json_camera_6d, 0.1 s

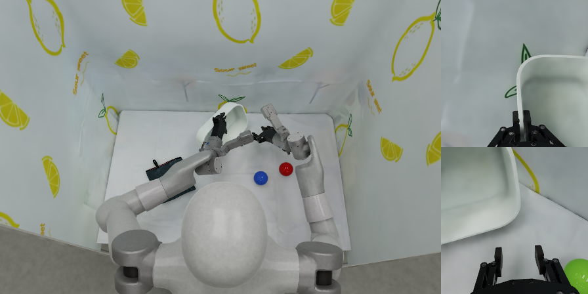R 163 -62 1310, -42 -24 87, 81 -53 25, 42. L 10 -123 1259, 21 -75 62, 39 65 65, 5. Camera 1288, -1 -40 -92
{"right": {"position": [0.163, -0.062, 1.310], "rotation": [-0.403, -0.814, -0.419, 0.812, -0.529, 0.246], "gripper": 0.042}, "left": {"position": [0.010, -0.123, 1.259], "rotation": [0.896, -0.104, -0.433, 0.390, 0.651, 0.651], "gripper": 0.005}}

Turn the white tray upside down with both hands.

{"right": {"position": [0.148, -0.092, 1.313], "rotation": [-0.464, -0.790, -0.400, 0.770, -0.583, 0.258], "gripper": 0.033}, "left": {"position": [0.017, -0.117, 1.254], "rotation": [0.922, 0.076, -0.380, 0.254, 0.622, 0.740], "gripper": 0.000}}
